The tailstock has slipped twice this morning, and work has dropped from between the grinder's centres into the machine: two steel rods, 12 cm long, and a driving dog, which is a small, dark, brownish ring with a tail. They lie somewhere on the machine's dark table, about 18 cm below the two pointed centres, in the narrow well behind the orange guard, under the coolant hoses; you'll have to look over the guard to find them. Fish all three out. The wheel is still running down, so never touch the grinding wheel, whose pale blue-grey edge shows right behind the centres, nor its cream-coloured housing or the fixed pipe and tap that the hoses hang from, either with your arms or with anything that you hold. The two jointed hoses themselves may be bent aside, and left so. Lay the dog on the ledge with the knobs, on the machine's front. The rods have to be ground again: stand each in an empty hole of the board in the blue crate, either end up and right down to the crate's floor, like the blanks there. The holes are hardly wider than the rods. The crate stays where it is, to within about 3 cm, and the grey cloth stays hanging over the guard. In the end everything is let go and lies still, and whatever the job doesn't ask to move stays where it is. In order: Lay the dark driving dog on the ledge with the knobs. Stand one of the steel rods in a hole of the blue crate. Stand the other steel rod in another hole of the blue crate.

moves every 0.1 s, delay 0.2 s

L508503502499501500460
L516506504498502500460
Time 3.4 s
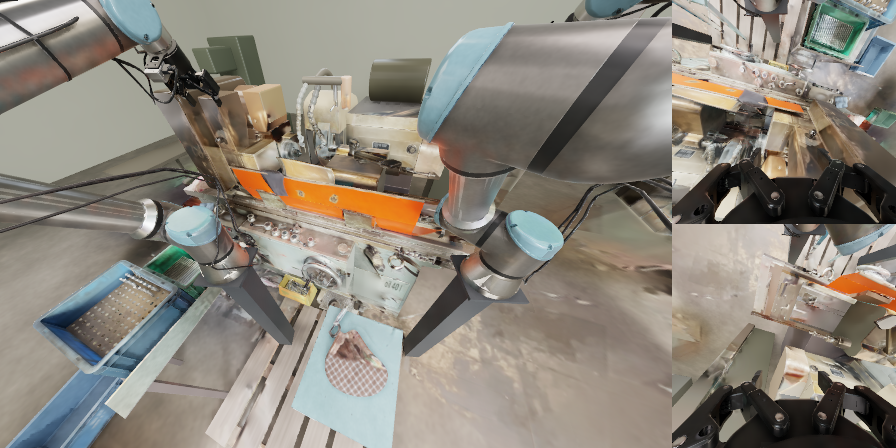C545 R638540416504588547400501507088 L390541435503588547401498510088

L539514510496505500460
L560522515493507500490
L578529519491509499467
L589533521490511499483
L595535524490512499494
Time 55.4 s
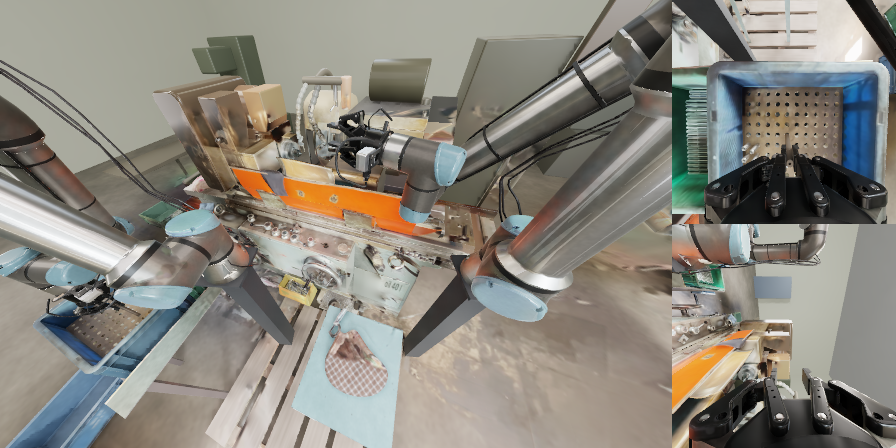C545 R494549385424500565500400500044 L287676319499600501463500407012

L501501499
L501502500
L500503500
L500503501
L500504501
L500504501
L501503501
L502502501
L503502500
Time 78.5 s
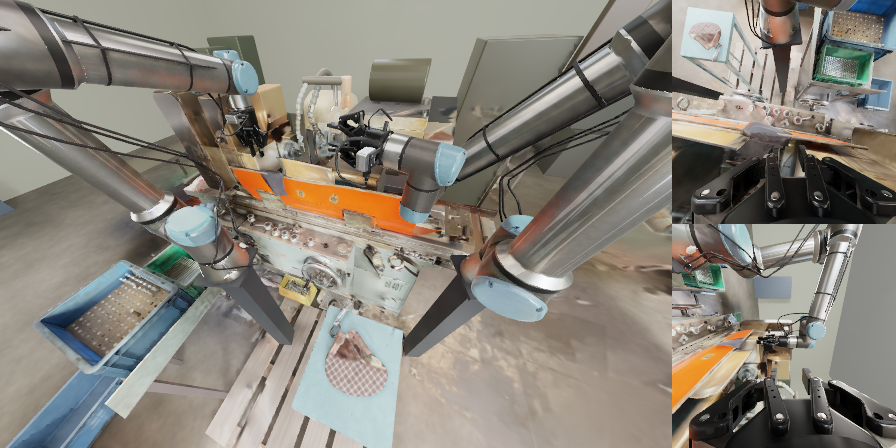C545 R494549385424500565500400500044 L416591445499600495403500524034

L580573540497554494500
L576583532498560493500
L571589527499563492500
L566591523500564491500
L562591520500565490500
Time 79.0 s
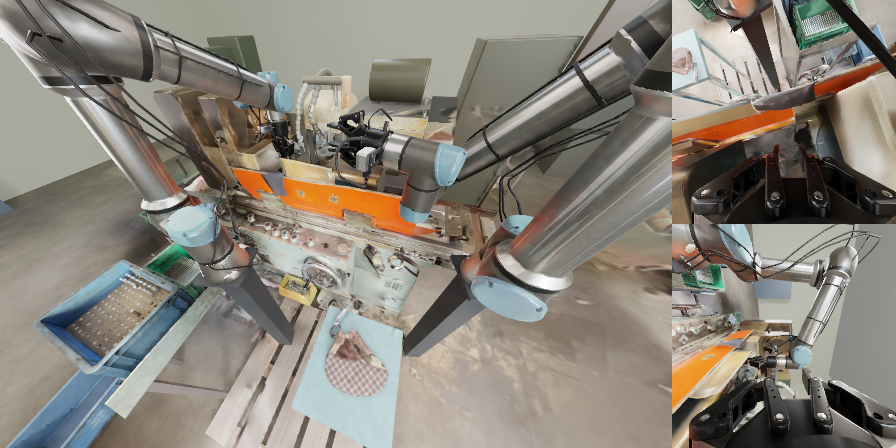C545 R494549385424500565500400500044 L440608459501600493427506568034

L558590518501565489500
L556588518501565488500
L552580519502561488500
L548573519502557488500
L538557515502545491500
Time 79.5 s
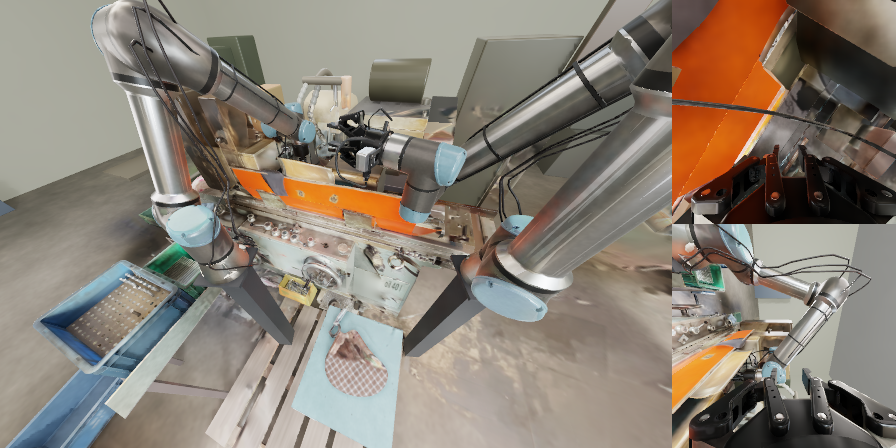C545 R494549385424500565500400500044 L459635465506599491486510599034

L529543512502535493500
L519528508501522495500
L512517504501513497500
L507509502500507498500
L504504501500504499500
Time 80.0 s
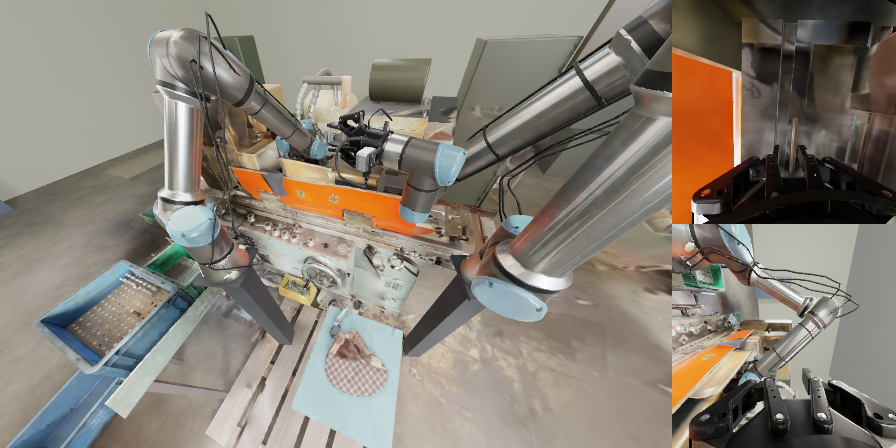C545 R494549385424500565500400500044 L470651470510599489531507595034

L502502500
hold
hold
hold
hold
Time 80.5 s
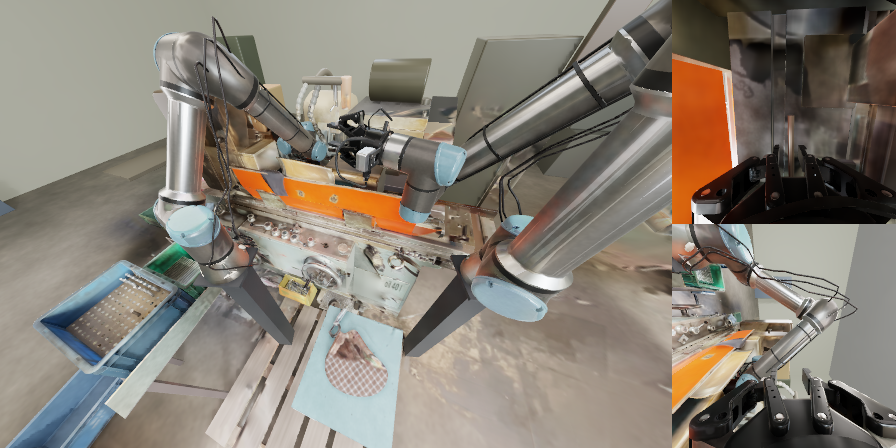C545 R494549385424500565500400500044 L471653470511599488536507593034

hold
L502502501500499500488
L503504501500499500488
L504506502500499500488
L505508502
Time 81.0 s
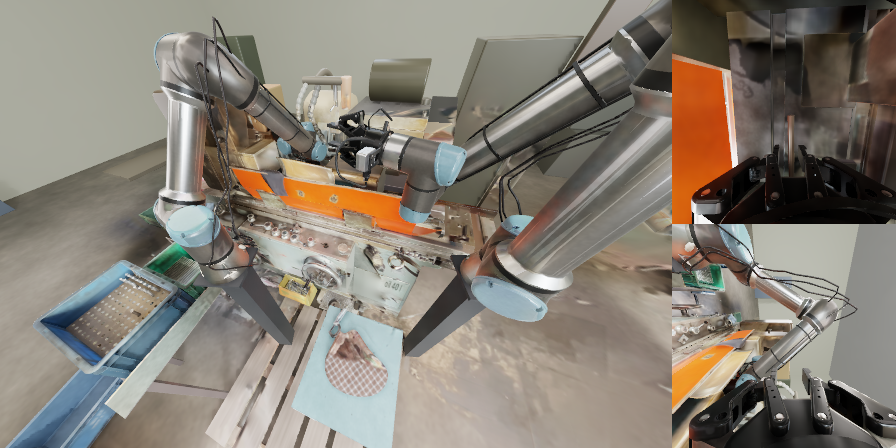C545 R494549385424500565500400500044 L471653470511599488536507593034

L504510502
L503511501
L501510501
L500509501
L500508500
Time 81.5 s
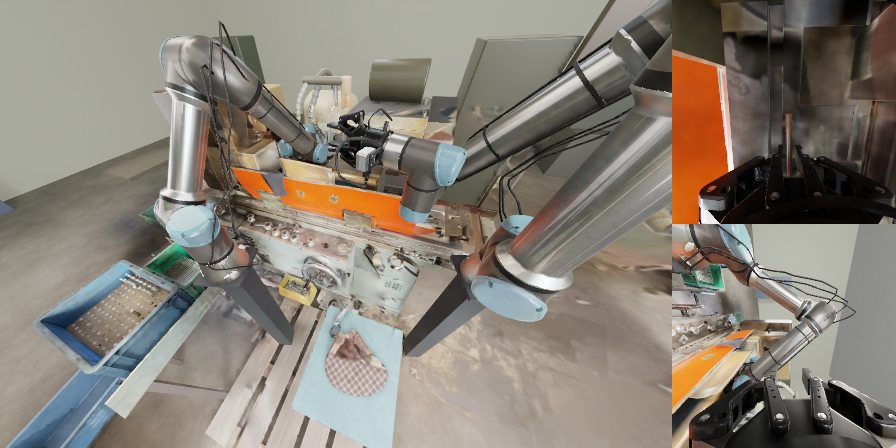C545 R494549385424500565500400500044 L472656471511599488536507593022

L500506500
L499504500
L499503500
L499502500
hold
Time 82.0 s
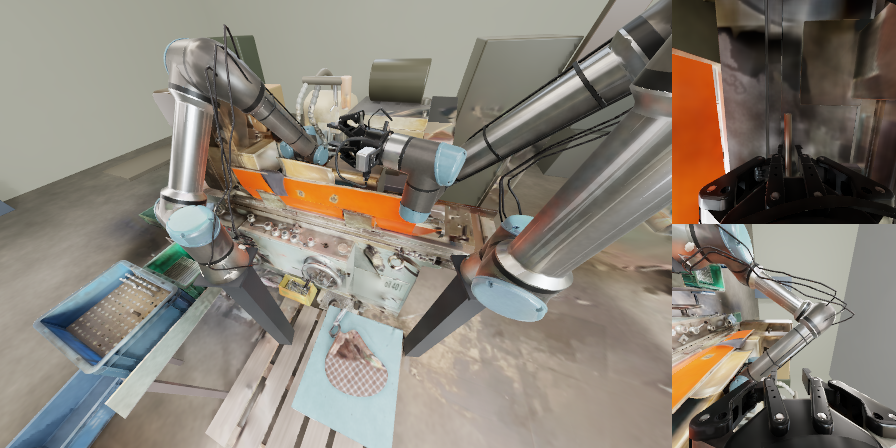C545 R494549385424500565500400500044 L473658471511599488536507593022

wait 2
L499500500500499501478
L499500500500499501478
L499500500500499501478
hold
L500500500500500500489
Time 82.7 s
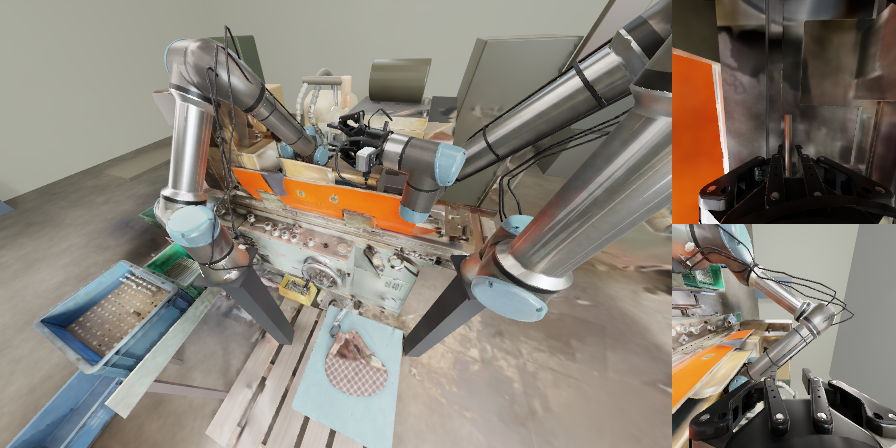C545 R494549385424500565500400500044 L472658471511599488535507593017

L500500500500500500489
L501494500500501500489
L502488501
L494471496500497500490
L487454493501493500490
L476440487501487501490
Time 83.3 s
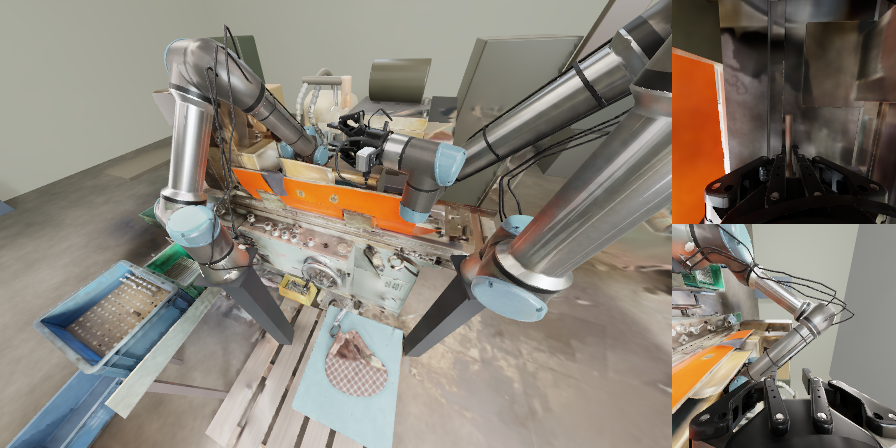C545 R494549385424500565500400500044 L472658470510599488534508594011

L467432482501483501490
L462420478500480501490
L460410476499479500490
L460401475497479499490
L461394475496481499490
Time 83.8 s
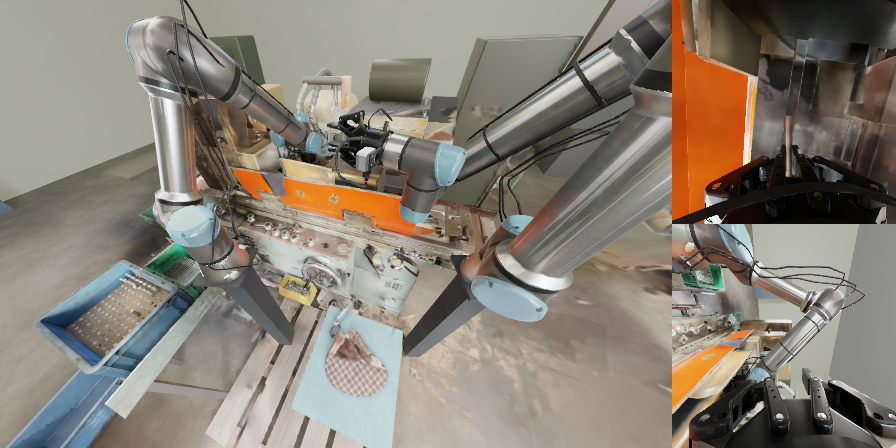C545 R494549385424500565500400500044 L465640467511599490522508597011

R493500502 L462391473495483498490
R486501505500501500500 L463389472495485497490
R464504512500504500500 L462390469494486495490
R444506519500506500500 L460392465493487494490
R427508524500508500500 L459399457492485494490
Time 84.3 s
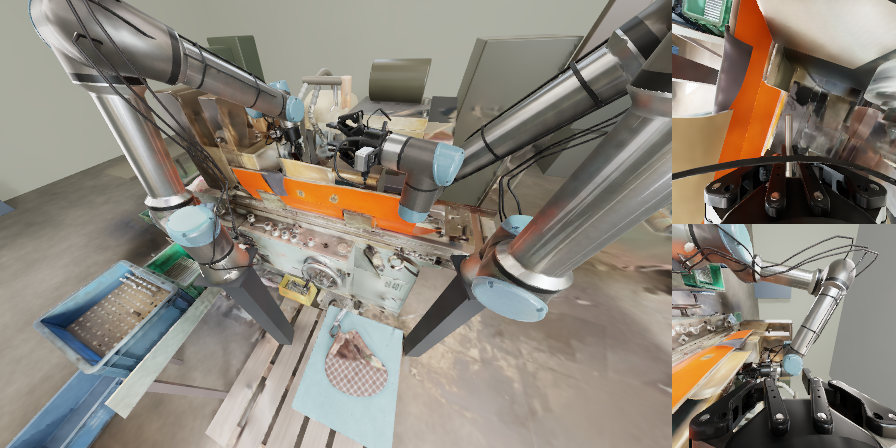C545 R493549385424500565500400500044 L453609459514598488503512599011

R417510527500509500500 L458406449490482494490
R411511528500510500500 L456415436488476494490
R409512528500510500500 L455423425486471494490
R408512529500510500500 L454431415484467495490
R407512529500510500500 L454437408483464495490
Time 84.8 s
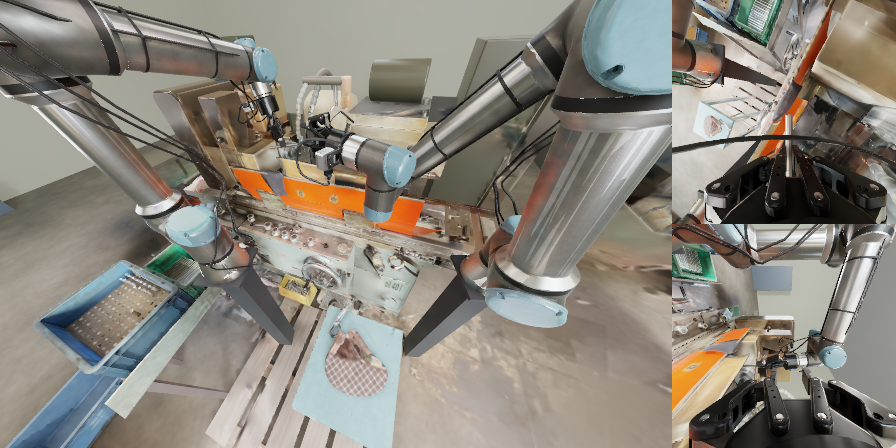C545 R472551393429500571500400500044 L441580446522596482486521597011

R410511535500509500500 L457445409482465496490
R413510541500508500500 L460451412483467497490
R424507547500505500500 L468462429486474497490
R434505551500503500500 L475471444489480498490
R450503544 L484482463492487499490
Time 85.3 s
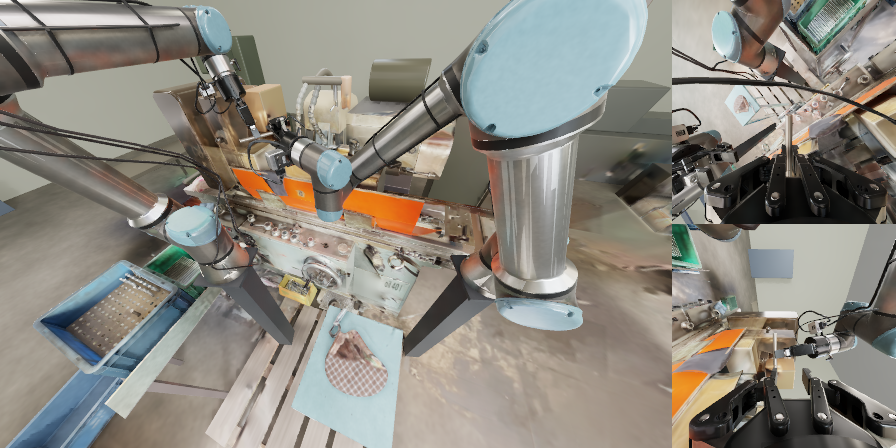C545 R445554403437500577500400500044 L427562420534591476455538581011

R464502538 L491489478495492499490
R477502526 L496494488497496499490
R487501516 L498497494
R493501509 L499498497
R497501505
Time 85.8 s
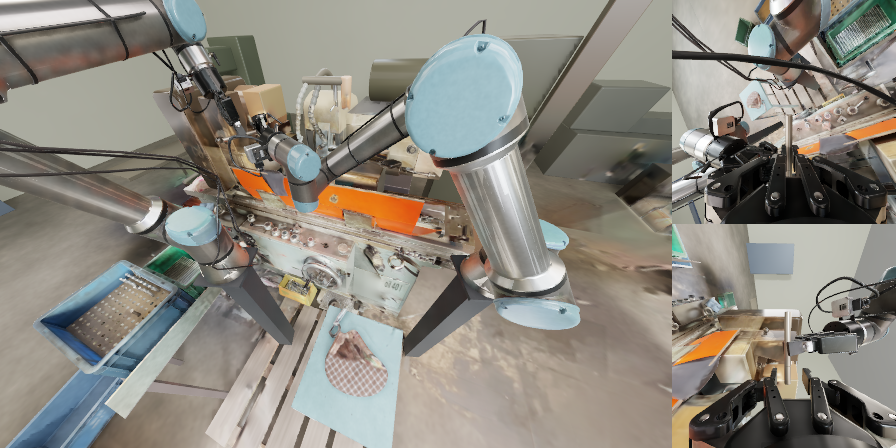C545 R431555415438500578500400500044 L422556409538588473445545570011

R498501503
R499501502
hold
hold
hold
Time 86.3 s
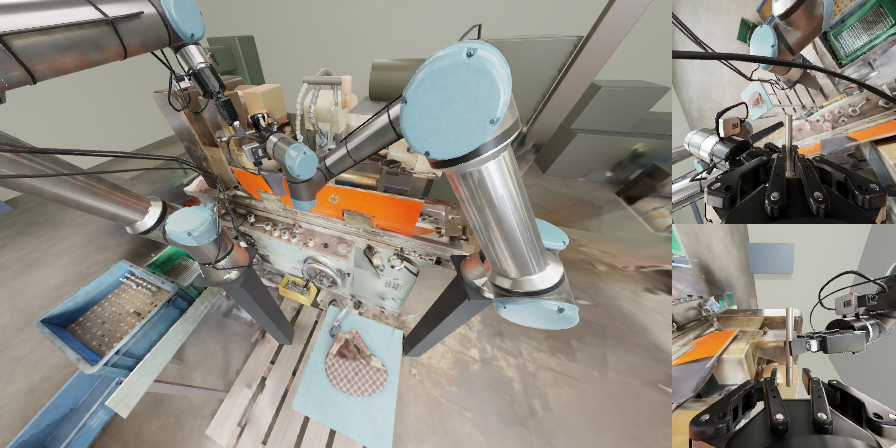C545 R429555416438500579500400500044 L422556408539588473445546570011

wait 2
R500500500500500500460
R500500499500500499460
R500500499500500499460
hold
R500499499500500500464
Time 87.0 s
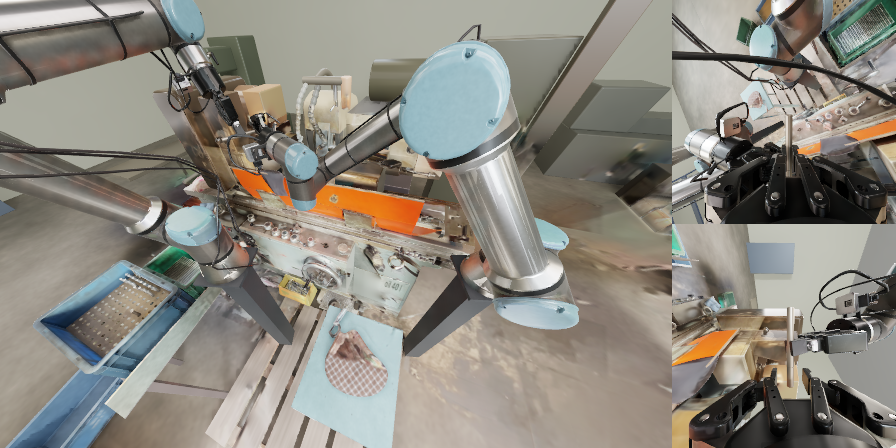C545 R429555417438500579500400500041 L422556408539588473445546570011

R501499499500500500478
R500499499500500500488
R500499500500500500488
R500499500500500500488 L500500500500500500525
L500500500500500500525
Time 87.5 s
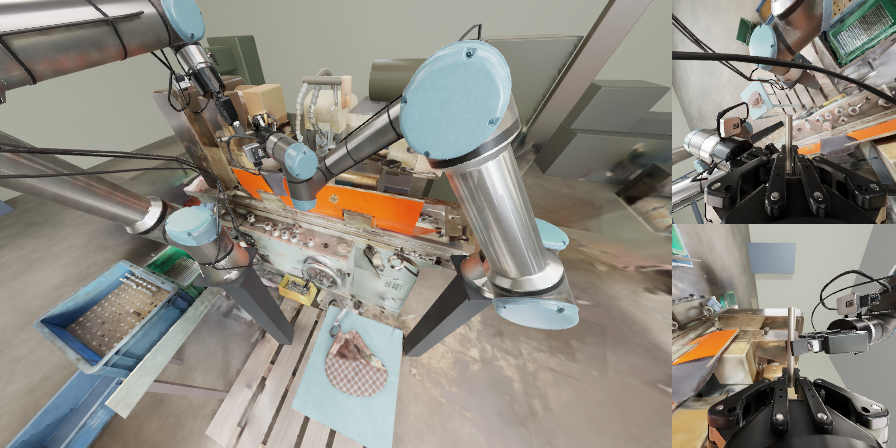C545 R429556417438501579499400500012 L422556408539588473445546570011

R500498500 L500500500500500500525
L500499500500500500525
R500499500493500509490 L500493500503500504517
R500501500486500518490 L499486501506500508500
R500501500473500535490 L499473501511501515500
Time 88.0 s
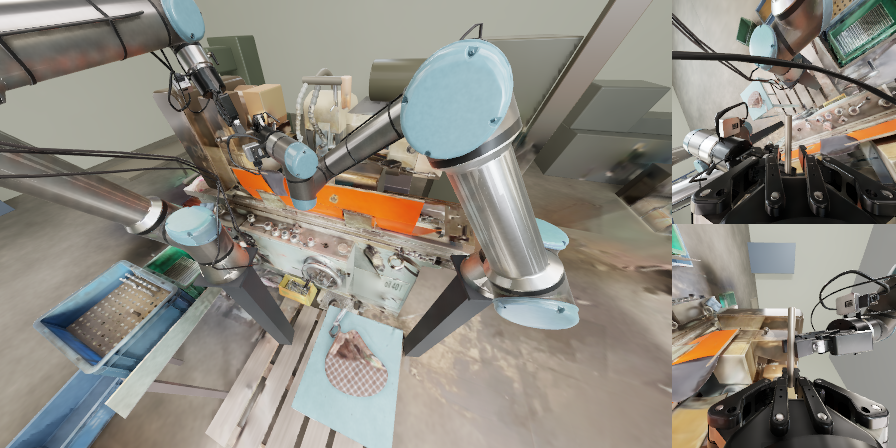C545 R429555417438500579499400500012 L422556408539588473445546570035

R500501500461500550490 L499462501515502521500
R500501500453501561490 L504455505518502525500
R500502500447500567490 L509451509520502526500
R500502500444500571490 L519454515519502524500
R499502501443500573490 L527458520517502521500
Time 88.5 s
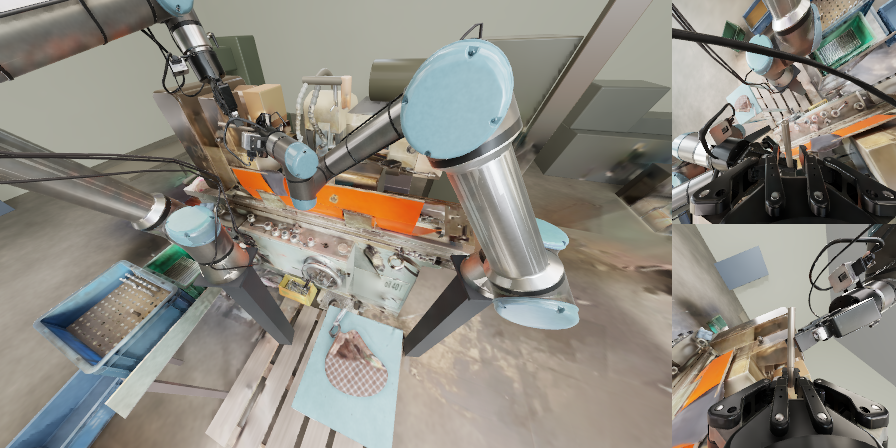C545 R429555416438500579536411528012 L422548409523596483440528575036

R499502501448500566490 L527468519513502516500
R499503501454500559490 L525476517510501512500
R499502501466500543490 L518485512506501508500
R500502500478500527490 L511491507504500504500
R500502500488500515490 L506495504
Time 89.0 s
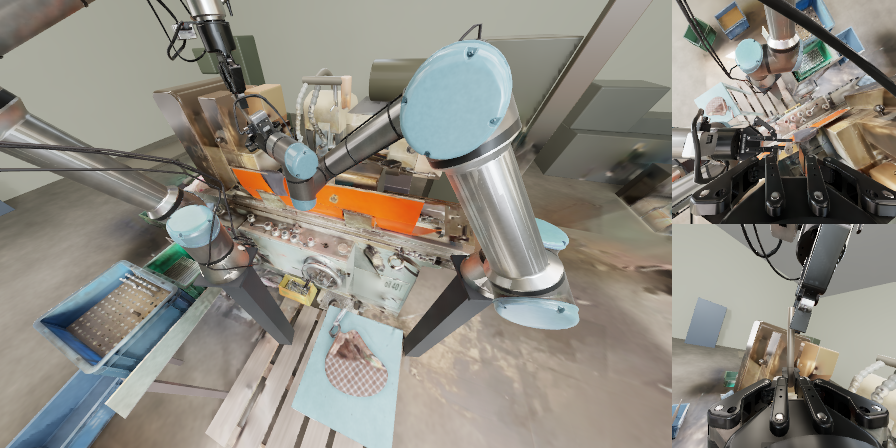C545 R429554416438500579576476560012 L429537414503600498438503579036

R500502500494500507490 L503498502
R500502500497500503490
R500502500
R500502500
hold
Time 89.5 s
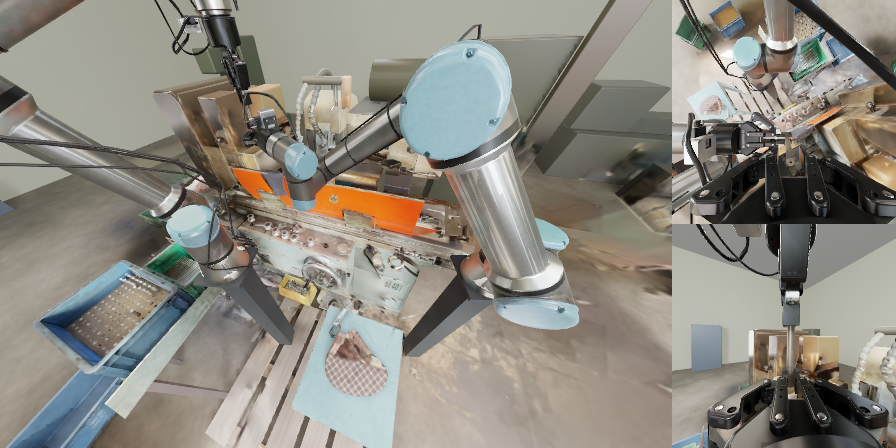C545 R429555416438500579579500562012 L431535415500600501438499579036

hold
L500500499499500500464
L500500499499500500464
L500500499499500500464
hold
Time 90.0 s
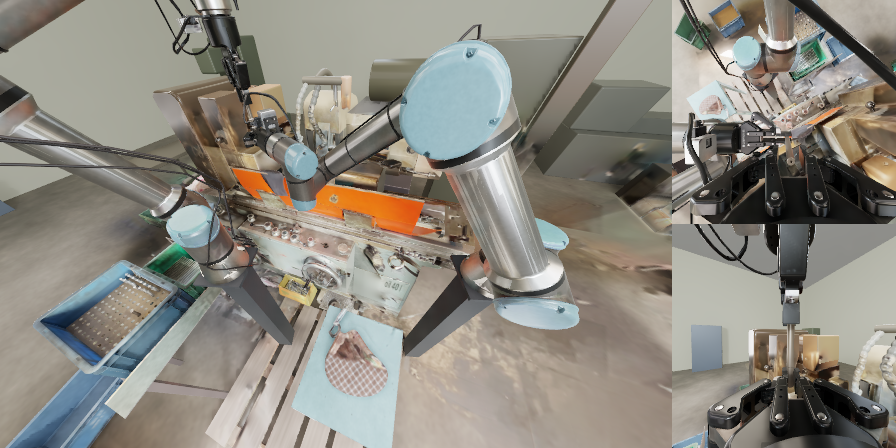C545 R429555416438500579579500562012 L431535415500600501438499579036

L499500499500501500477
L500500500500501500488
L500500500500500500488
R500500501500500500532 L500500500500500500488
R500500501500500500532
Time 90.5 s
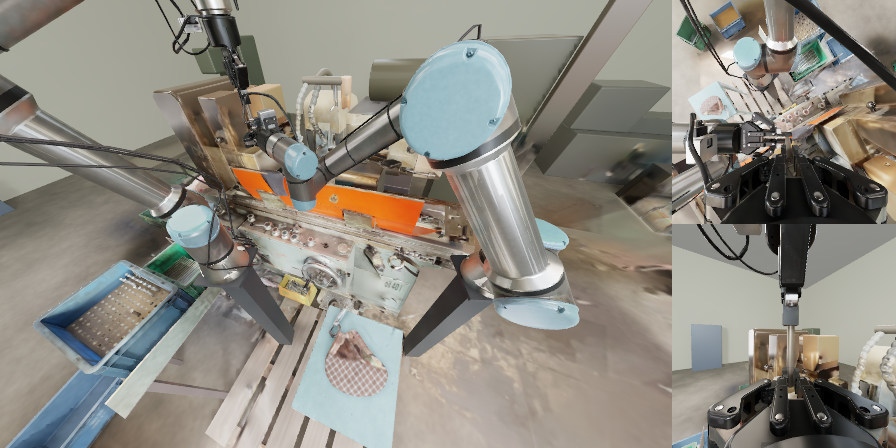C545 R429555416438500579579500562012 L431535415500600500438500579012

R500500501500500500532
R500499501500500500532
R505500493500500500529 L494499509
R511500486500500500514 L488498517
R531499470506500495500 L463504530500496501490
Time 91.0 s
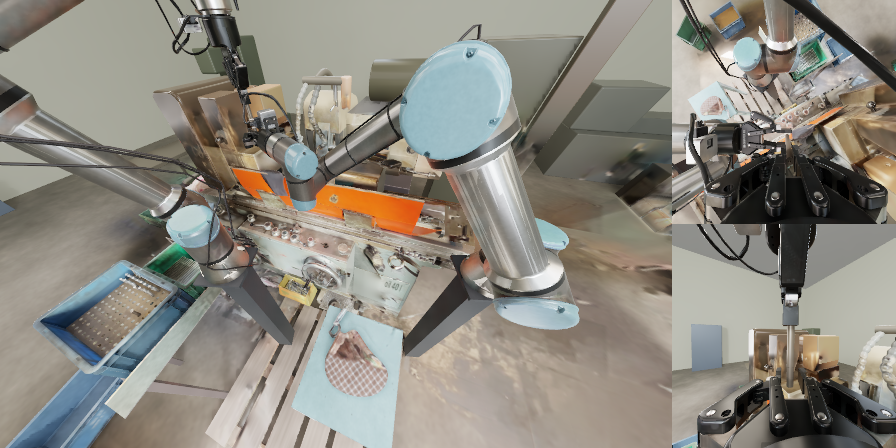C545 R429555416438500579579500562037 L431535415500600500438500579012

R549496455511499489500 L439509540499492501490
R562494454520497480500 L416521535498484501490
R569493456528496472500 L399530527497477502490
R572492462533495466500 L390540512497471502490
R573491466537494462500 L386546500496467502490
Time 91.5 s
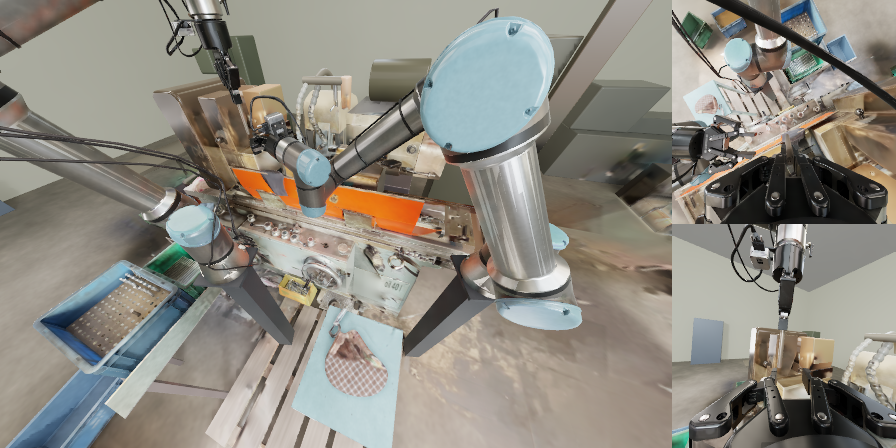C545 R439555408438499578578488562044 L418537423499600499433500575012

R574491469539494461500 L386550488496465503490
R574491470540494460500 L386552480497464503490
R574491471540494460500 L388554470497463504490
R574491471540494460500 L390555463497462504490
R574492471540494459500 L394556455497462505490
